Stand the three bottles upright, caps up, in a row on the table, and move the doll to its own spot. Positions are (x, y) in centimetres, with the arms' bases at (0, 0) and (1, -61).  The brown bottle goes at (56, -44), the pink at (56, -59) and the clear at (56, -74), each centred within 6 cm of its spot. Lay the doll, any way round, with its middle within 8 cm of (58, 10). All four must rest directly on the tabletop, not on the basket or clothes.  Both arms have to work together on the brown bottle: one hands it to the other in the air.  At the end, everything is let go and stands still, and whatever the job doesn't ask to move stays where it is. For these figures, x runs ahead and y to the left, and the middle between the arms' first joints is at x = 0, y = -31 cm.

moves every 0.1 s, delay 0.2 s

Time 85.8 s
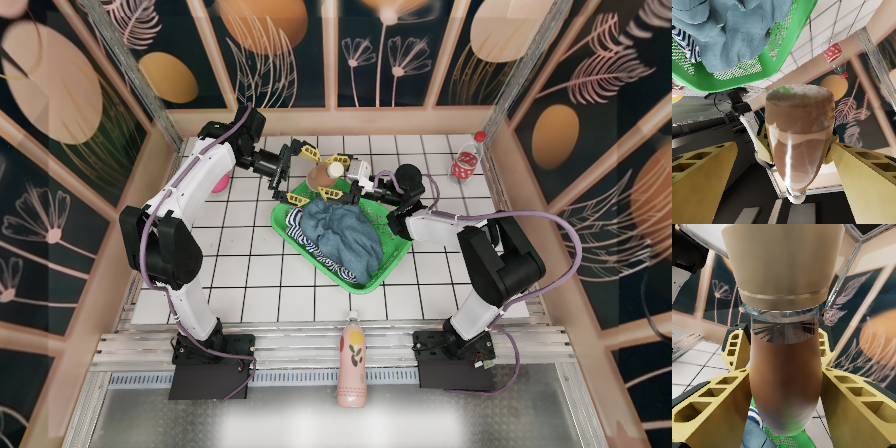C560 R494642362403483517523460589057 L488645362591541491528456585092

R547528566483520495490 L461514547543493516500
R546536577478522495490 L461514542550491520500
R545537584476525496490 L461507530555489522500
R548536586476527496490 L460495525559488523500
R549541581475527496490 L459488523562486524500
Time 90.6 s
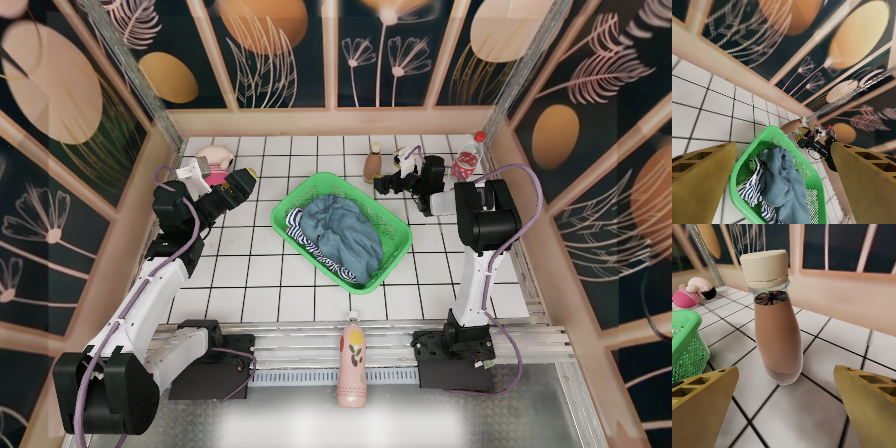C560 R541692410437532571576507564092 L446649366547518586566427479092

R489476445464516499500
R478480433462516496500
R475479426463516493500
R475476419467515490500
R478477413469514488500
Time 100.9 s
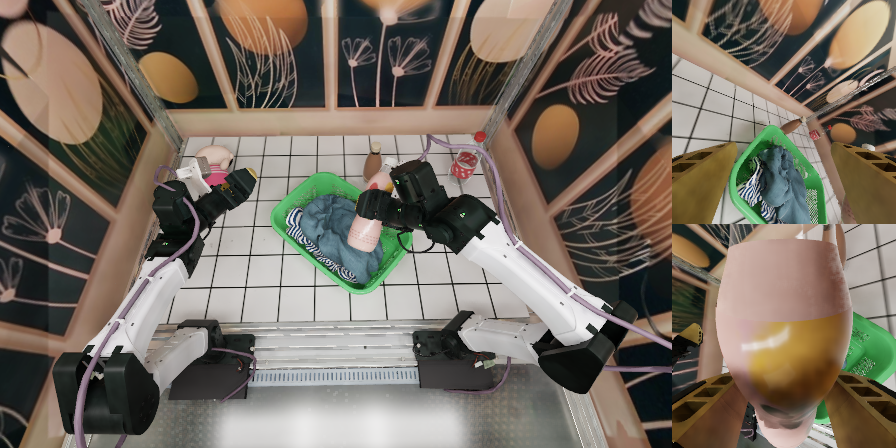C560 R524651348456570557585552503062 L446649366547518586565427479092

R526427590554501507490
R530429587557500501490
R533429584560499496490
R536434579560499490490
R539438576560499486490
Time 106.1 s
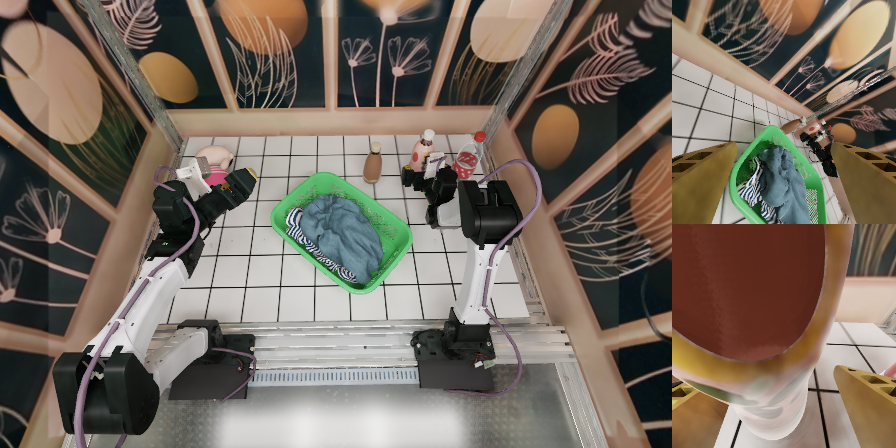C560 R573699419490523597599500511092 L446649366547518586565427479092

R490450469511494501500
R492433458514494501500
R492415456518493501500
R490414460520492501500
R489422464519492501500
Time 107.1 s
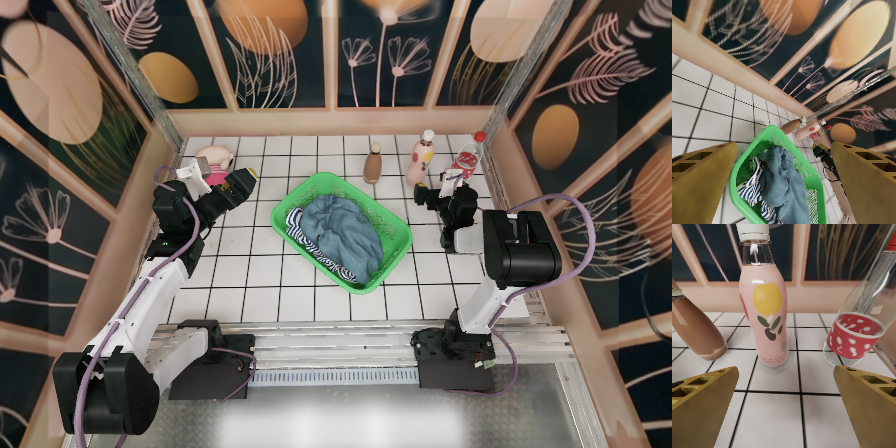C560 R578689394494527596600500506092 L446649366547518586565427479092

R480454501517490502500
R480453501517490502500
R479453501517490502500
R480455502516490501500
R483462502514491501500
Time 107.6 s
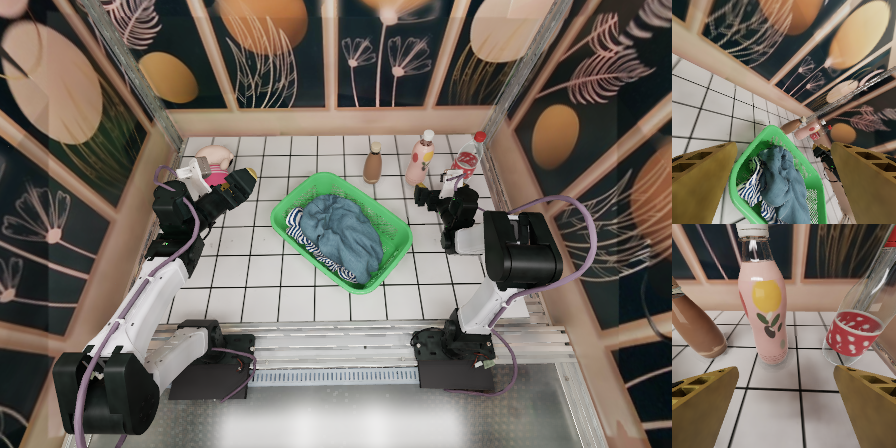C560 R578689393494527596600500507092 L446649366547518586565427479092

R487473502511494501500
R491481502509496501500
R494486502507498501500
R496490501505499500500
R499496501
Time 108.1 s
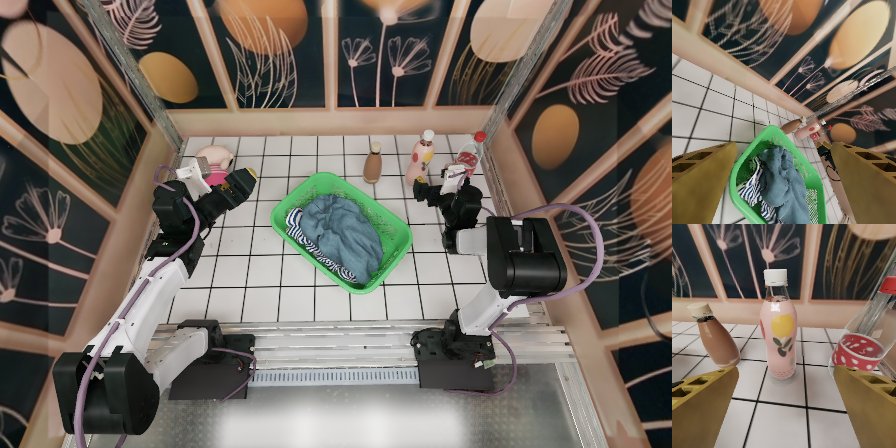C560 R575680393487517598599500513092 L446649366547518586565427479092

hold
R501502500
R501504500
R501504500
R501504500
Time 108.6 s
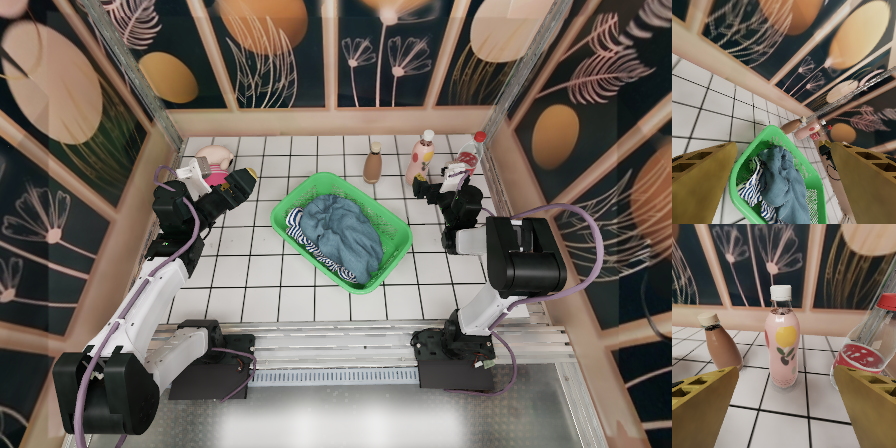C560 R574677394486513598599499514092 L446649366547518586565427479092

R501504500
R501504500
R501504500
R501504500
R501503500
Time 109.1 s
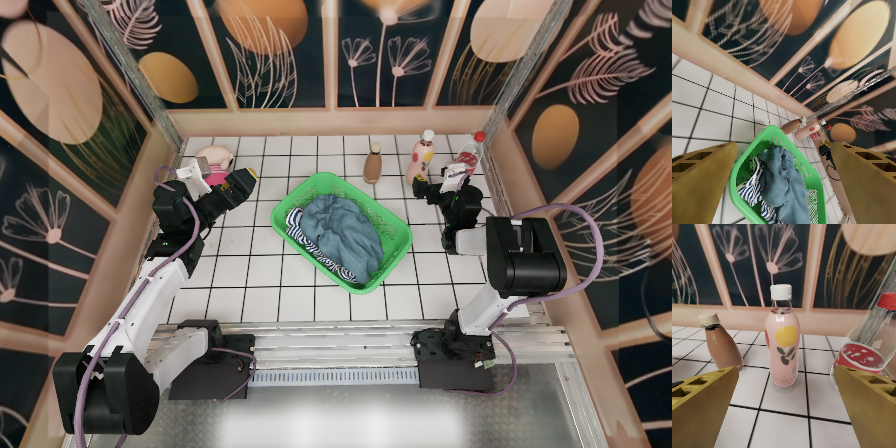C560 R574677394486513598599499514092 L446649366547518586565427479092

R500503500
R500503500
R500503500
R500503500
R500503500
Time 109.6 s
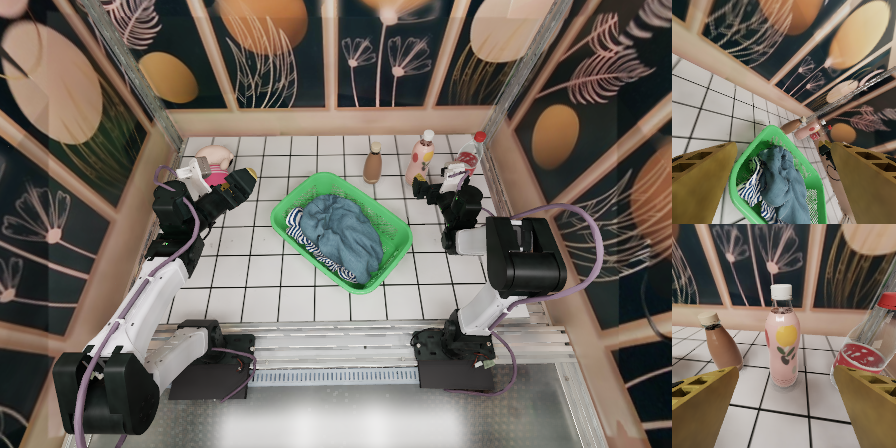C560 R574677394486513598599499515092 L446649366547518586565427479092

R500503500
R500503500
R501503500
R501503500
R501503500
done
